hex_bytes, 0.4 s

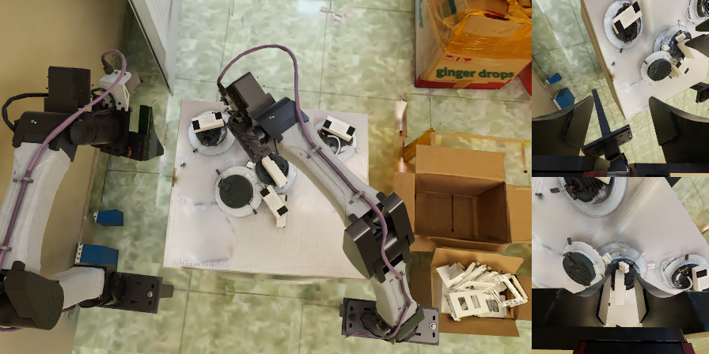R -8 925 309, -21 94 26, 79 0 61, 36. L -249 852 291, 46 82 34, 88 -35 -33, 86. Camera 1037, 0 97 25, 100 0 0

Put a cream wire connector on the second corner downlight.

7B681D89C7A77BD8E397B800800800800800800000
